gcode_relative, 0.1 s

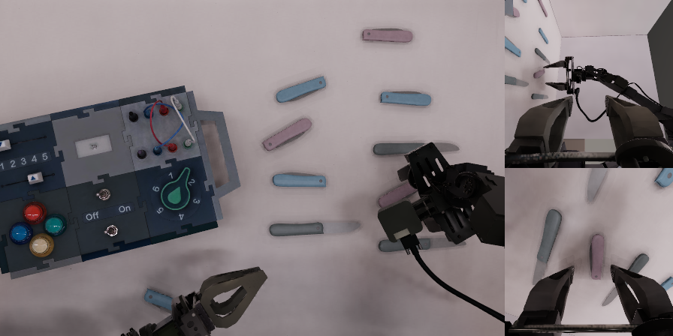R 317 -370 31, 1 0 -100, 90 43 1, 60. L 216 -77 194, 50 -87 0, 0 0 100, 44. Camera 301 -4 844, 8 -11 -99, -4 -99 11

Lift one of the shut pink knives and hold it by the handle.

T1 G91 G1 X0.0 Y0.2 Z-2.8 A0.0 B0.0 C0.0 S60.5
T2 G91 G1 X0.0 Y0.0 Z0.0 A0.0 B0.0 C0.0 S44.2
